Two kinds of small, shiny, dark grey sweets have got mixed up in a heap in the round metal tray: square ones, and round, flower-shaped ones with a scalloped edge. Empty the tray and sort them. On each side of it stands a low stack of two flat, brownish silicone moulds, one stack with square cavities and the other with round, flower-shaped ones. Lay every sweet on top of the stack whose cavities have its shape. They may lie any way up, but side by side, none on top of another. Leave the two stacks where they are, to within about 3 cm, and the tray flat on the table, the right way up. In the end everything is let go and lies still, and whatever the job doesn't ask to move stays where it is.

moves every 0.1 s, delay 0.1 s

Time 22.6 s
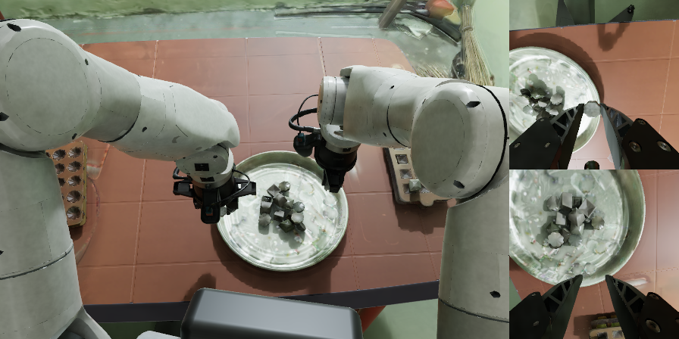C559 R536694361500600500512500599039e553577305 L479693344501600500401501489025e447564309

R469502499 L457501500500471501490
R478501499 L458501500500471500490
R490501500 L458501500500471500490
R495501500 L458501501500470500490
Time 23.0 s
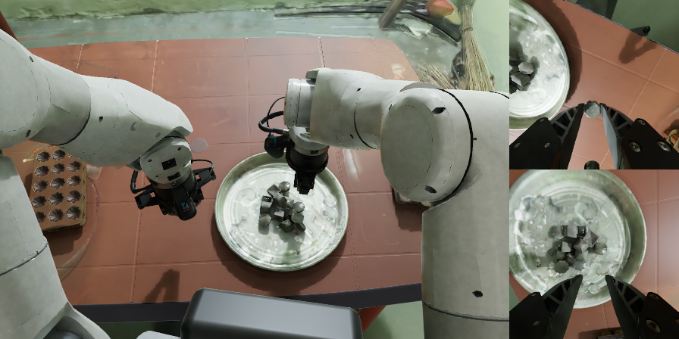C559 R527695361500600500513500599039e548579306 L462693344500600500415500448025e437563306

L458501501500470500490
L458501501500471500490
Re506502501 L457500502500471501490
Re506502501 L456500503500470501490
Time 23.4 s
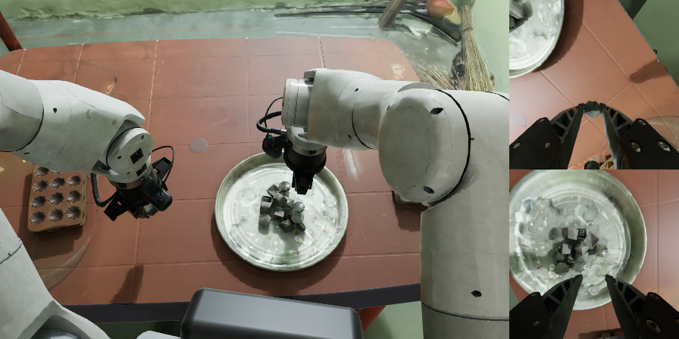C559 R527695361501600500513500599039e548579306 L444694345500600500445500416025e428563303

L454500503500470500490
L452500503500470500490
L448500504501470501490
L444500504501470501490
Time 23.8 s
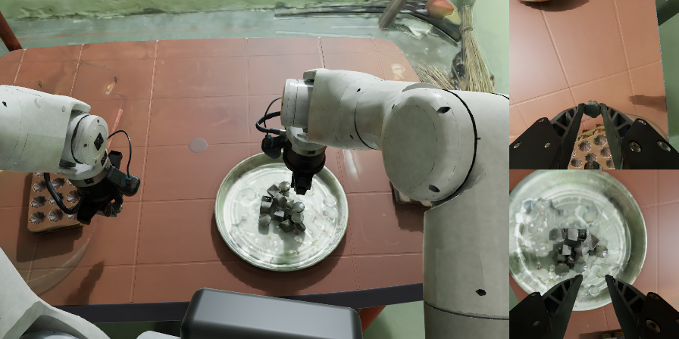C559 R526695361500600500513500599039e549579307 L425694346500600500486500401025e419566300

L447500503500475501490
L451500504501480501490
L465500504501487500490
L476500502500492500490
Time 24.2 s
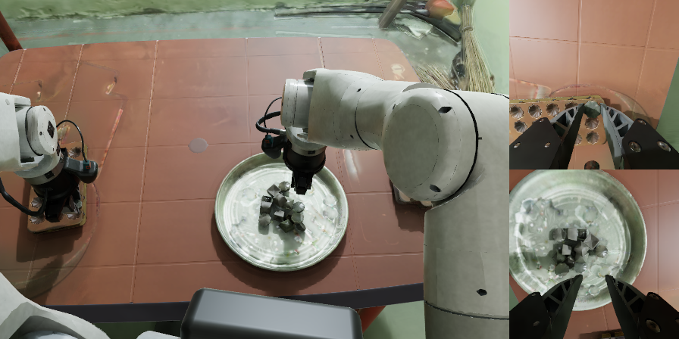C559 R526695361500600500513500599039e549579307 L406695347500600500516500401025e413568297

L489499502500496500490
L495500500
hold
hold
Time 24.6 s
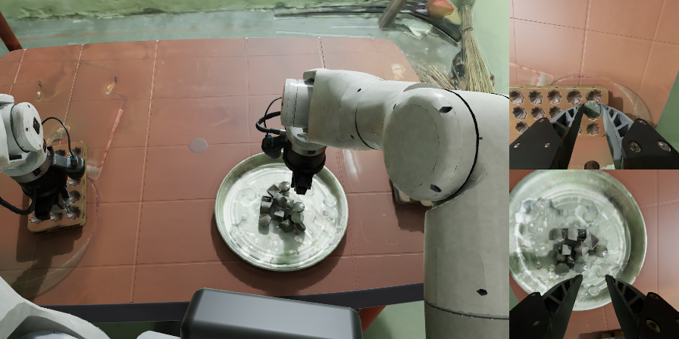C559 R526695361500600500513500599039e549580307 L404695348500600500519500402025e411570297

R493501500500508500500 L499506500
R485502501500516500500 L499512500
R478503500500523501500 L500512500
R477503500500528501500 L500510501
R477505499499529500500 L500507502
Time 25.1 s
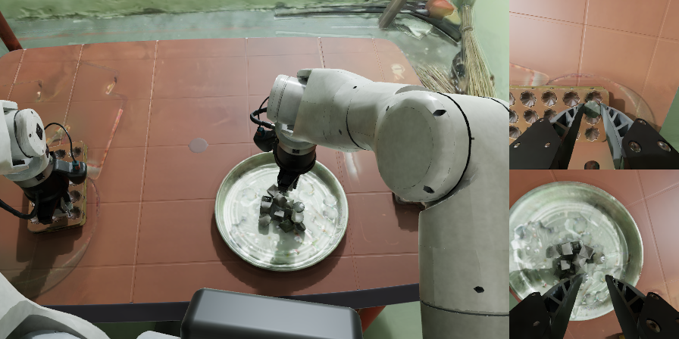C559 R520696362500600501546499589039e547583308 L404699348500600499520499402025e411572299

R476506499499529500500 L500506501
R482514499500520501500 L500503502501501501516
R488521500500511501500 L500501501501501501516
R495520498499505500500 L501500500500500500513
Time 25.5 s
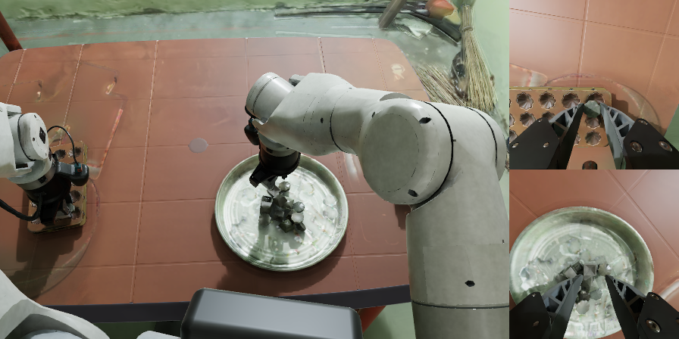C559 R513701362499600500571500571039e545588310 L403701348500600500519500402038e410573300

R499514498e489507501
R500509500e490503499
R501507501
R500504500500501500461
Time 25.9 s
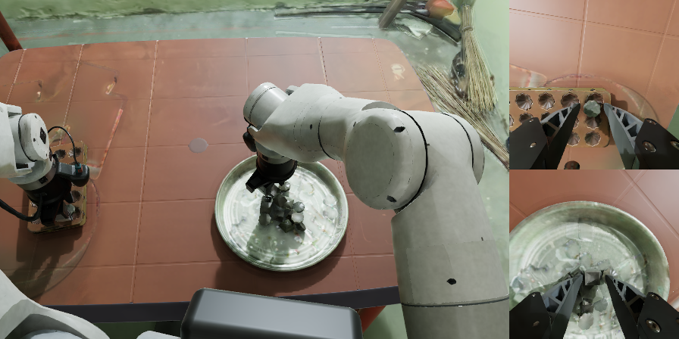C559 R513705362500600500572500570039e542591310 L404701348500600500519500402039e410573300

R499502499500500500461
R499500499500500500475
R499500499500500500478
R500500499500500500478
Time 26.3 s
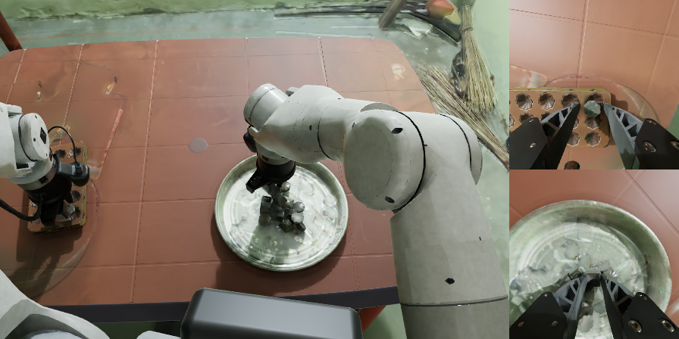C559 R512706362500600500572500569022e542592310 L404701348500600500519500402039e410573300

R500500499500500500478
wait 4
R500492500 L500491500
R500484500 L500483500
R506469502500498500490 L513477501
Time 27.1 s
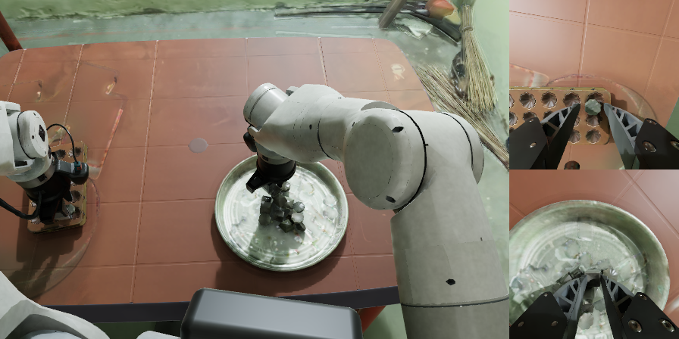C559 R513703362501600500572500569022e543589309 L404697348500600500519500402039e412571299

R513459503500497501490 L526475500500502500500
R538470511501490501490 L548486502500507500500
R559487514500484500490 L564499503500510499500
R571499513499480499490e525494499 L571504501499513499500
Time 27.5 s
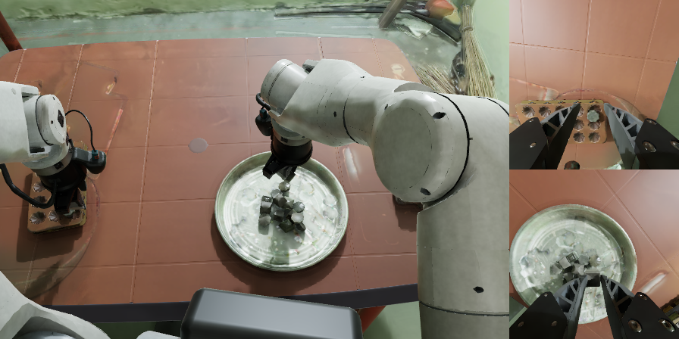C559 R527692365500600500560500580022e550581307 L421691350500600501512501401039e418565299

R570501513500477500490e522498499 L569504501499515500500
R573502514500476499490 L570504502499517500500
R573502515500475499490 L570505502499518500500
R571504514500476500490 L569504502500518500500
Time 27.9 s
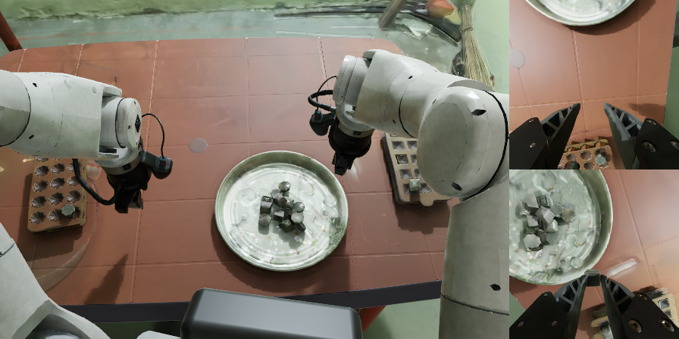C559 R555692370500600501525500597022e560582307 L451692351500600500488500401039e430565306

R571504514499478500490 L568504503500518500500
R563503512499483499490 L568503505500518500500
R554503511500488499490 L569503505499517500500
R537502508500493500490 L568503505500515499500
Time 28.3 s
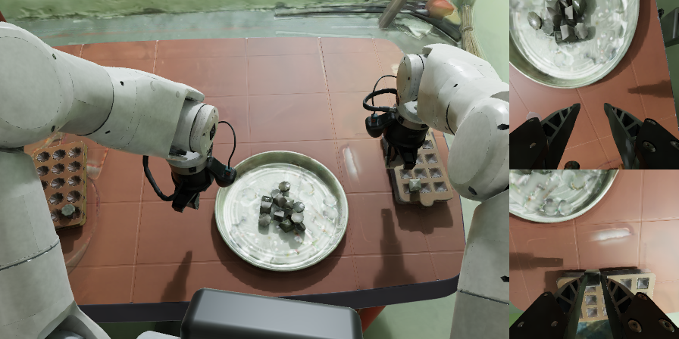C559 R580693375499600500498500600022e569589308 L480693351499600500463499407039e446568312

R526502505500497499490 L568503506500514499500
R512501502 L558503505500511500500
R505501500 L551502505501509500500
L534501504500505500500
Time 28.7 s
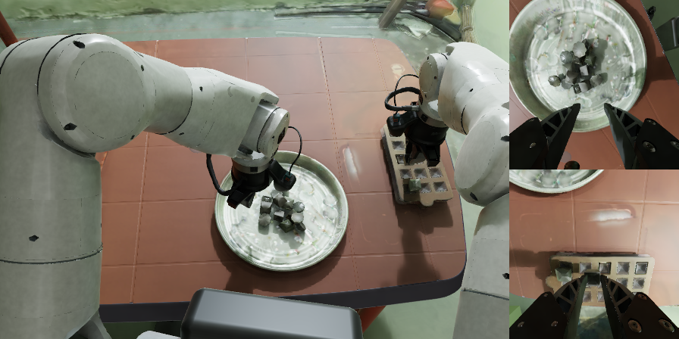C559 R586694376500600500495500600022e572592308 L504694353499600500448500415039e461573316

L523501503500503499500
L509501503
L503501500e506500499
Le504499498
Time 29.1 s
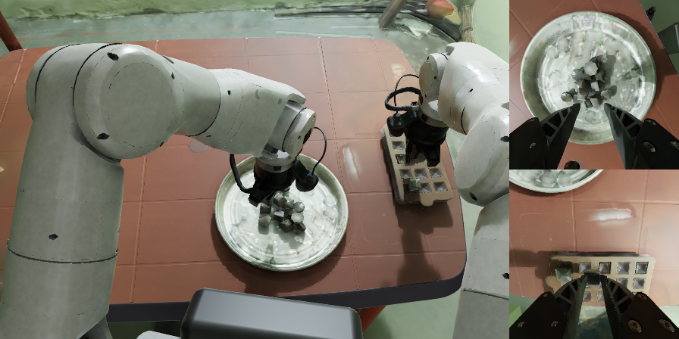C559 R587694376500600500495500600022e572592308 L510694353501600500445500416039e466575316

hold
hold
hold
R500506500 L504502498500507500500
R500512500 L510503495500515500500
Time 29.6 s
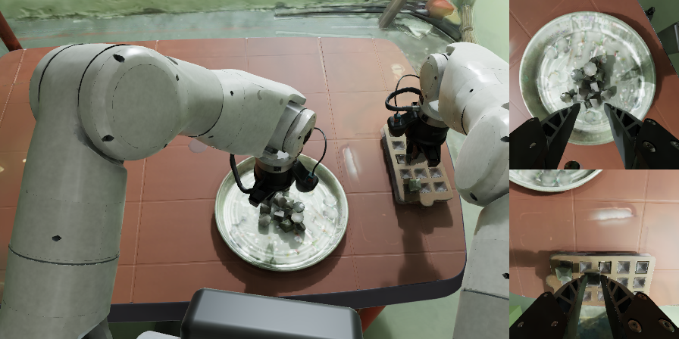C559 R587694376500600500495500600022e572593308 L511694353501600500442500419039e468575315

R499514499 L513504493500522501500
R499511500 L514505492500527500500
R499508501 L513505492500528500500
R499506501 L512504493499527500500
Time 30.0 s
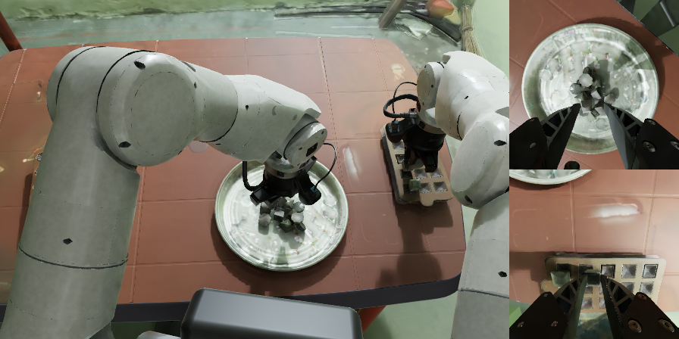C559 R587699376500600499495501600022e572596309 L516696350500600501416501445039e471575315

R499503501501500500518 L512504493499527500500
R499501501501500500518 L512504494500527500500
R499500501500500500515 L513508493500527500500
L513511493500527500500
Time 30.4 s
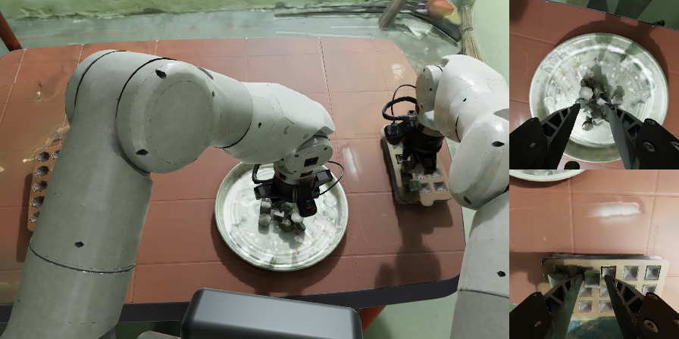C559 R587700376500600500495500600039e572596309 L521698348500600500401500483039e475577314

L508515494500517500500e502514507
L504518497500507501500e498517510
L502515497
L502511498
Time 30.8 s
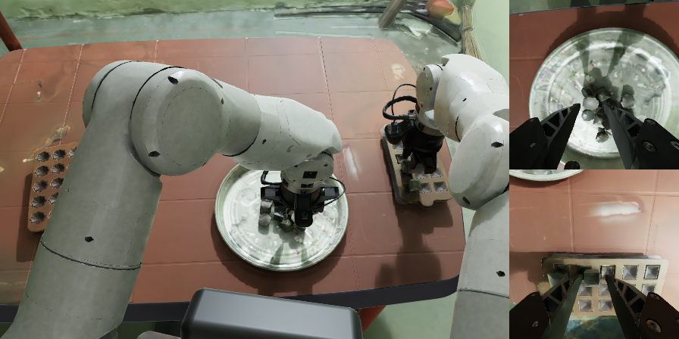C559 R587700376500600500495500600040e572597309 L523704346500600500400500500039e476581316

L501508500
L499508500
L499504500500500500461e495506504
L500502499500500500461e495504504
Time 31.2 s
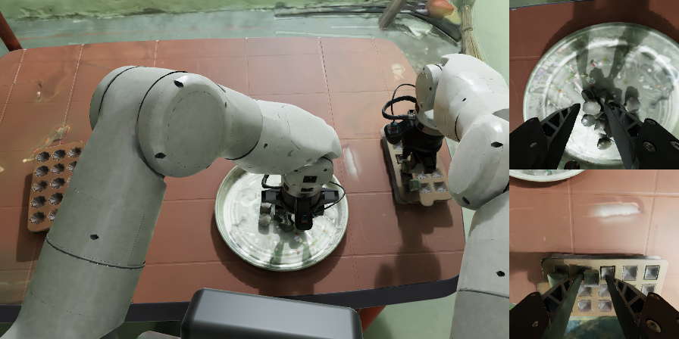C559 R587700376500600500495500600040e572597309 L523706347500600501400500500026e476584317

L501501498499500500475
L500501498499500500475
L500501499500500500475
hold
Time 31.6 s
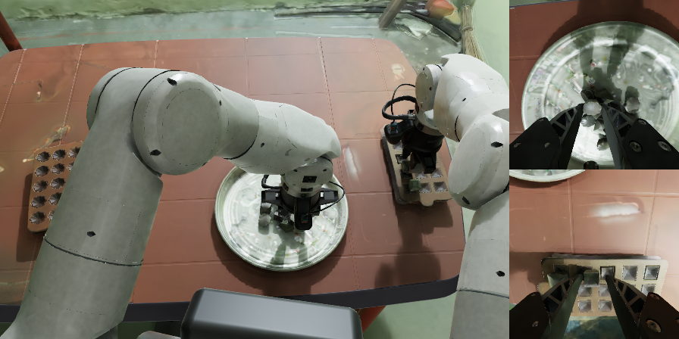C559 R587700376500600500495500600040e572597309 L523706347500600500400500499025e475584318

L500500498
hold
hold
hold
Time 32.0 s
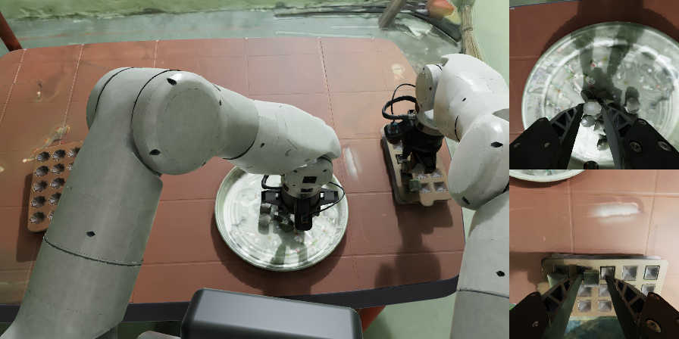C559 R587700376500600500495500600040e572596309 L523706346500600500400500500025e475583318

hold
R500493500 L500493500
R500485500 L500485500
R487479497500498500500 L494469502
R475478492500496500500 L488459502
R455487487501489501500 L464470505500493500490
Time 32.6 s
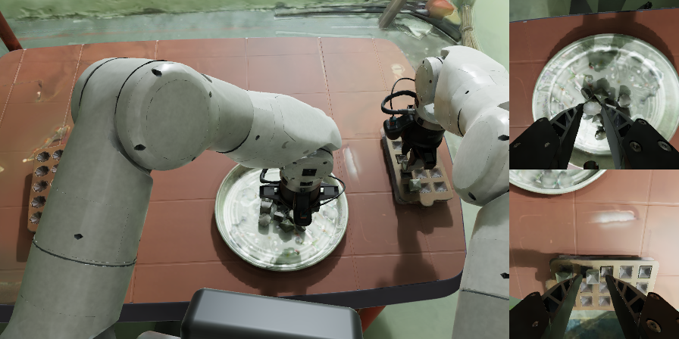C559 R581693375500600500493500600040e569590308 L521695347500600500400500500025e470577316

R442496483500483500500 L443486506500487500490
R434502479499478500500 L430497506500480500490
R434502480500476500500 L431500505500475500490
R435502480500475500500 L432502504499472500490
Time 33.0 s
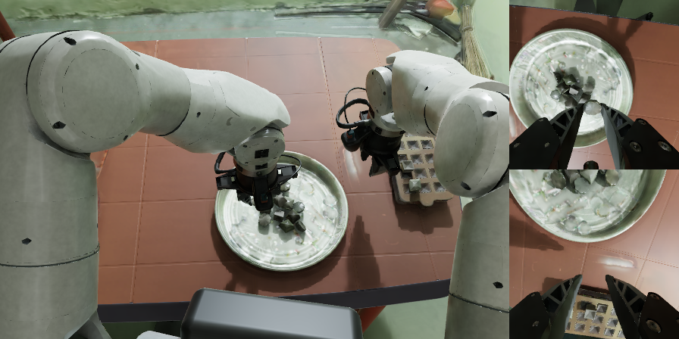C559 R556693369500600500464500593040e558580306 L495692350500600500404500473025e454569314

R435502480499475500500 L434502505500471500490
R436502480499477500500 L437502505500470500490
R436502481500480500500 L440501504500469500490
R445503484500486500500 L441501505500469500490
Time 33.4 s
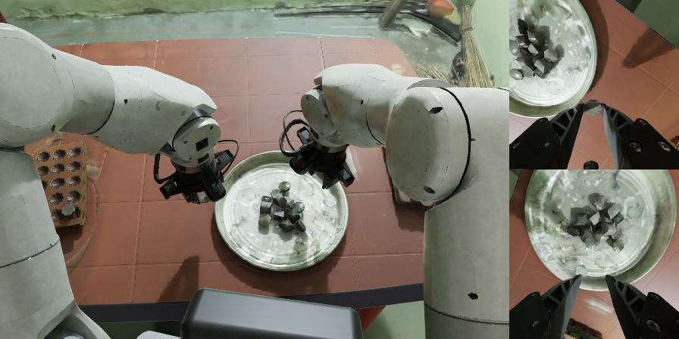C559 R529694361500600500436500577040e546577305 L469693352500600500425500434025e438568311

R454505486500492500500 L441501506500470500490
R473509492500496500500e498508504 L441501506500470501490
R485512495e507511507 L440500508500469501490
R494507498 L437500508500469500490
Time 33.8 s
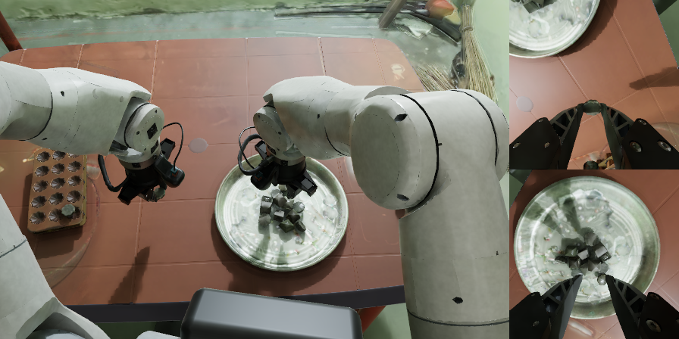C559 R516697358501600500430500572040e541579305 L445694355500600499461499408025e426569307

R497502499 L434501508501469500490
L432501508501471500490
Re510502502 L431500509500473500490
Re511502503 L439499509501478501490
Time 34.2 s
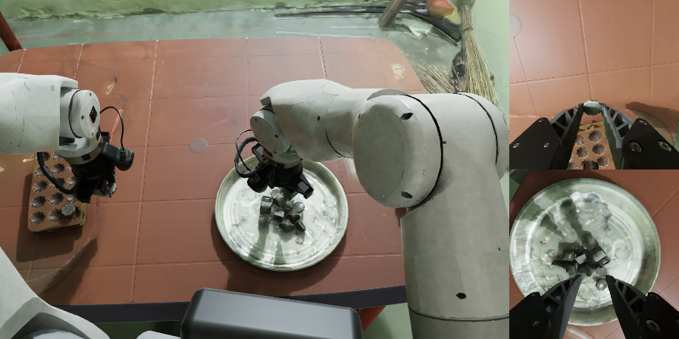C559 R516698358501600500430501571040e542580306 L418695358501600499502499400025e415572303

L448500507501484501490
L464501504500490500490
L474501503500494501490
L488500502500497500490
